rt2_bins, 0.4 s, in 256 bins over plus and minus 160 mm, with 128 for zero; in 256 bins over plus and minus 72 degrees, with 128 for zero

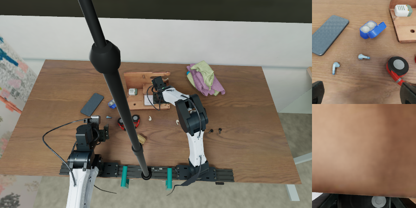R 432 -59 35, 41 6 -91, 8 -100 -2, 48. L 195 253 145, 83 1 -56, 1 -100 1, 78. Camera -152 -36 1001, 49 0 -87, 3 -100 1

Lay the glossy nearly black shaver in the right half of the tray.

0 128 128 128 128 128 128 138 128 128 128 128 128 128 34
